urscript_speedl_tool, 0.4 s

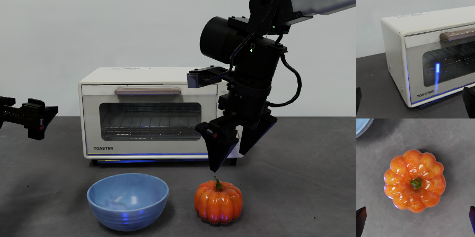R 85 224 548, -18 97 17, 63 -1 78, 86. L -249 151 595, 36 7 93, 93 7 -36, 88. Camera 339, 0 28 96, 100 0 0

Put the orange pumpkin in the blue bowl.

speedl(in_tool([-0.001, -0.002, 0.100, 0.00, -0.01, 0.00]), a=5) # right
rq_move(0) # right
speedl(in_tool([0.000, 0.000, 0.000, 0.00, 0.00, 0.00]), a=5) # left
rq_move(0) # left
